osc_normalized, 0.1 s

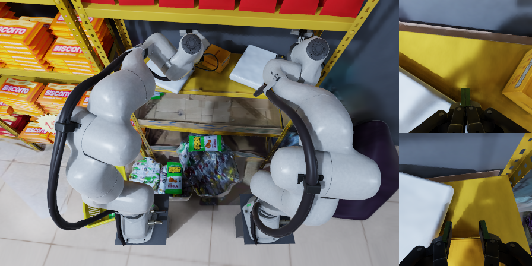R 587 -398 73, 64 -12 -76, -17 -99 1, 44. L 633 53 26, 60 5 -80, 9 -100 1, 1. Camera -174 20 791, 47 -1 -88, -1 -100 1

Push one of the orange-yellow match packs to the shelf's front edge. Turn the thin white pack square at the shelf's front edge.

[-0.025, 0.010, 0.006, 0.001, 0.018, 0.034, 0.02, -0.074, -0.001, -0.001, 0.002, 0.012, 0.013, 1.00]
